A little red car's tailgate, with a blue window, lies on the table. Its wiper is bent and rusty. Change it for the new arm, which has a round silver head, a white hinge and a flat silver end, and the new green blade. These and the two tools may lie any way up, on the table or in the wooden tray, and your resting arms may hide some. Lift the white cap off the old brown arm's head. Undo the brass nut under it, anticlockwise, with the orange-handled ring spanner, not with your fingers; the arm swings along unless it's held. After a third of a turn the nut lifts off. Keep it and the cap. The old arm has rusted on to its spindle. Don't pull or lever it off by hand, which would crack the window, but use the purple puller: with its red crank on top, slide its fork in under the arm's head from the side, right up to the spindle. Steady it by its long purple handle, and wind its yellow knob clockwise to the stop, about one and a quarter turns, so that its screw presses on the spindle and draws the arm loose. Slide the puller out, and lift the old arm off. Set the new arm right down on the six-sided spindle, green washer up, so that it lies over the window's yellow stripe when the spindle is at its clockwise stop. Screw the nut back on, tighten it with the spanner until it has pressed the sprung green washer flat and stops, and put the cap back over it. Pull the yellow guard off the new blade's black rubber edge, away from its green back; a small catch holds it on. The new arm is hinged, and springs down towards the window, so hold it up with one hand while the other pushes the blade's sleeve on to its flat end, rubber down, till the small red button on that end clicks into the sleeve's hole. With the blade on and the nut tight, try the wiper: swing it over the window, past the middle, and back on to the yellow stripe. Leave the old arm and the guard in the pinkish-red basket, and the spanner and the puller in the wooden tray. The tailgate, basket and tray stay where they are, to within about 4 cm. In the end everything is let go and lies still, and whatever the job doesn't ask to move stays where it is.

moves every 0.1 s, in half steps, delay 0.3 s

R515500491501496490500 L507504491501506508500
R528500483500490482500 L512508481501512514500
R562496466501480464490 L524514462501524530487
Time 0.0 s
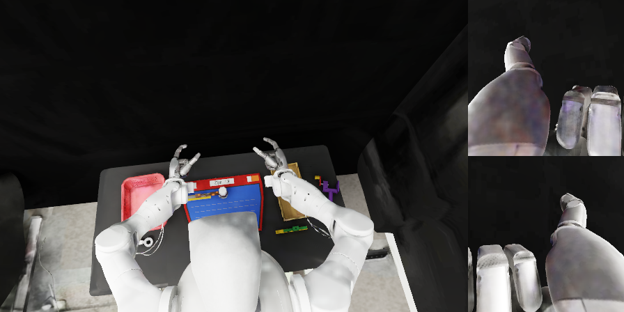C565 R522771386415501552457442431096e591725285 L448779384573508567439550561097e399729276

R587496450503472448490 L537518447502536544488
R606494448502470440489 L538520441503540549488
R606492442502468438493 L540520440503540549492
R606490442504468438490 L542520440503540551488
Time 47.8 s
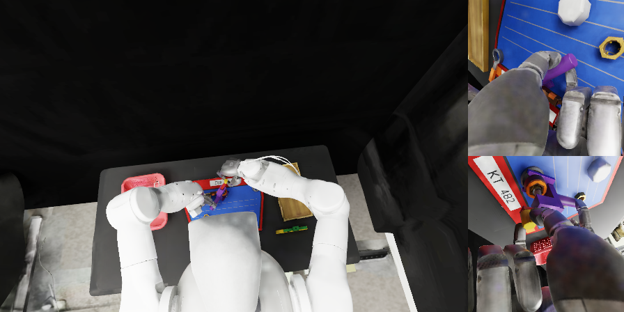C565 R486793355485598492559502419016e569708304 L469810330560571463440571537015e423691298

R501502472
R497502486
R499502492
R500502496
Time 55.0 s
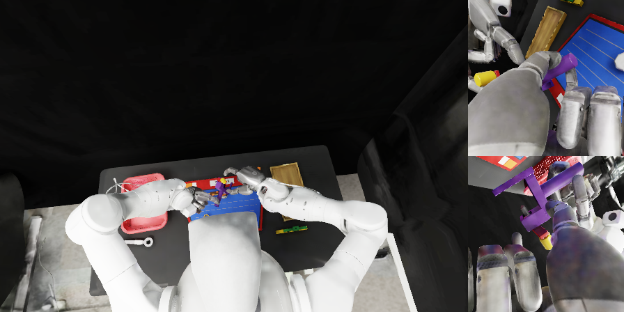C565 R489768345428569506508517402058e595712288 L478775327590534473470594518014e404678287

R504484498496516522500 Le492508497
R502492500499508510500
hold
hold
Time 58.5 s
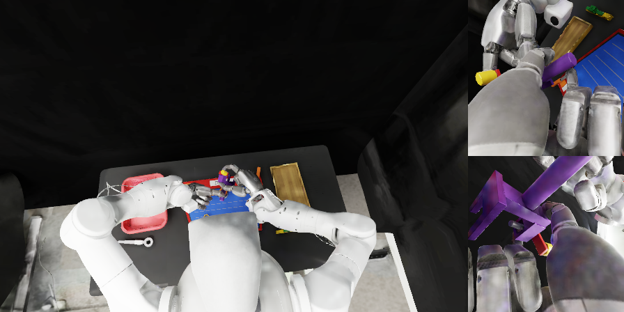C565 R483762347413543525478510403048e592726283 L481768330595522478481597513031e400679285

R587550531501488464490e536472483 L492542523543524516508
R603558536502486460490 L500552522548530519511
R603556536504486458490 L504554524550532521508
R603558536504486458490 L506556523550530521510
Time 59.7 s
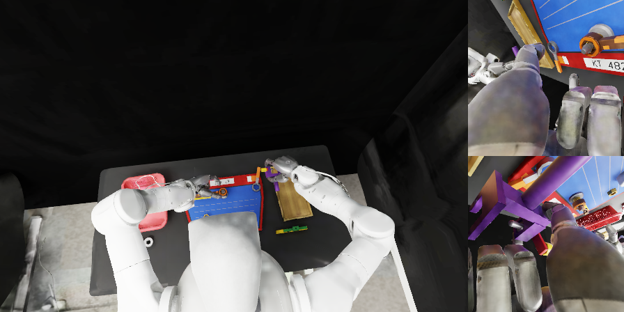C565 R535793365461592510515517403048e600714283 L476794344563575480486537592058e415688295

R552570521502492476490 L503524506521512508500
R523568508501496488490 L502512502510506503500
R502560500
R494538497
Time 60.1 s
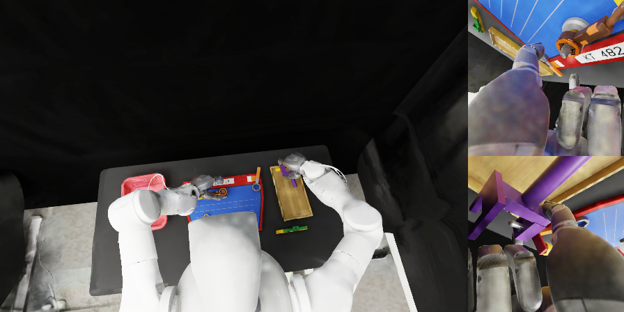C565 R557808373490599510530512405048e593717288 L477804348549587497504502600059e422697298

R496518500
R498506502
hold
hold
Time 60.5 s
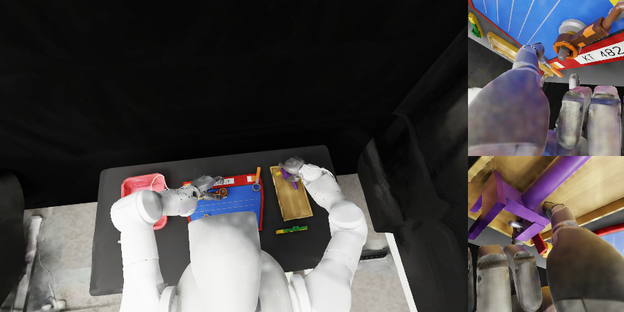C565 R559819374493599510531512406048e585723290 L477806348549587498505499600059e423699298

hold
R498500498500500500518 L502508502
R500500498500500500518 L504518504500500502500
R502500500500500500516 L510534501498500504500
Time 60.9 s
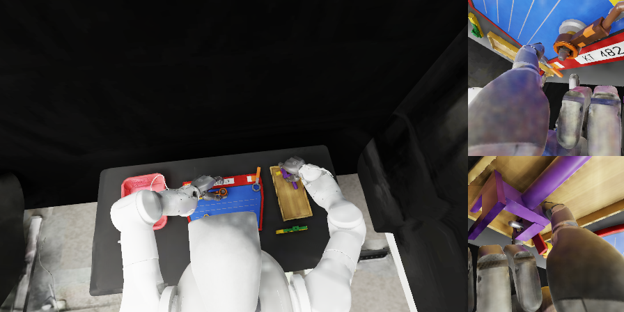C565 R559819374493599510532512406048e585724291 L477806348549587498505499600059e423699298

L512546501498498504500
L510536499
L506522499
R500494500 L502510500500500500460
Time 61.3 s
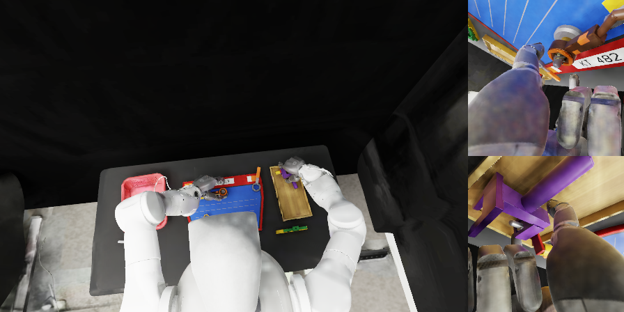C565 R559819374493599510531512406060e585724290 L478811349547588498505500600059e425703298

R500486498 L502504498500500500460
R504472498 L500500502500498500466e488504497
R506462499 L500498504500498500466e486504497
R506470499 L498498504500498500466
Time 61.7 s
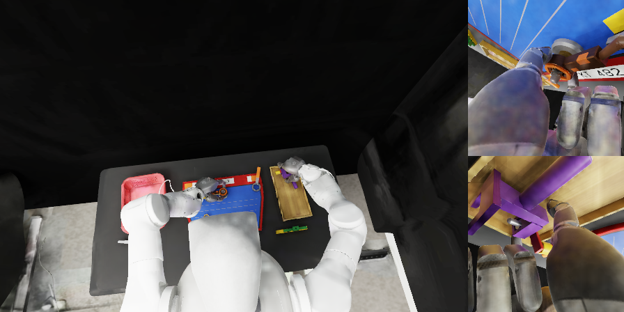C565 R558818373493599510532512406060e586723290 L479815348547588497505501600037e427707298

R506480499
R504490500
hold
hold
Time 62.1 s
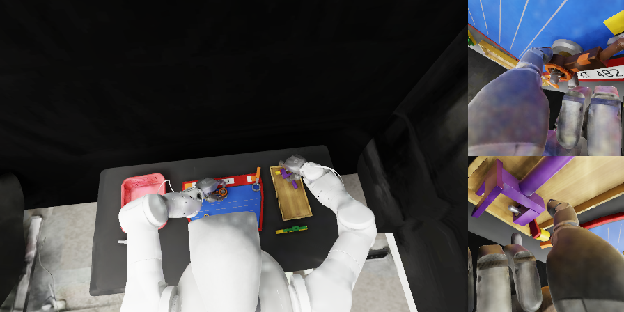C565 R558812373493599510532512406060e590719289 L479815348547588497505501600037e426708297

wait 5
L500492502
L500486502
L500474504
L500464502
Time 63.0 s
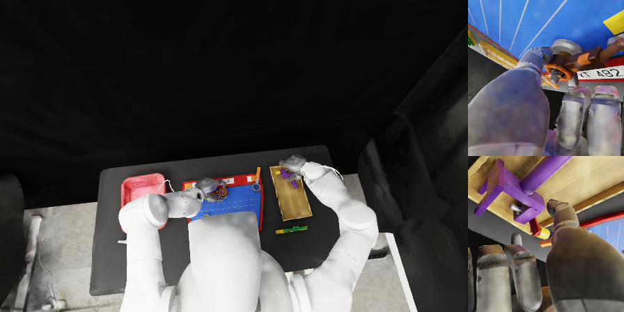C565 R559811373493599510531512406060e591718289 L479815348547588497505501600037e425707297

L490462503502498500490
L482460502502494500490
L445464503500480500490
L413466506500466500490
